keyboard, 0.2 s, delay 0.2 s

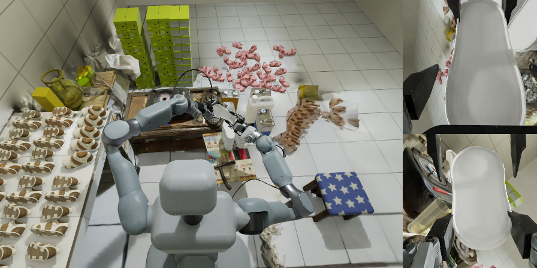R 140 1011 799, -70 -3 72, 45 -80 41, 53. L 91 990 811, 74 58 33, -44 80 -41, 95. Camera 1580, -1 84 55, 100 1 0

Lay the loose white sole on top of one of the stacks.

R> d9 s6 k3 e3 x7 L> a10 r8 s7
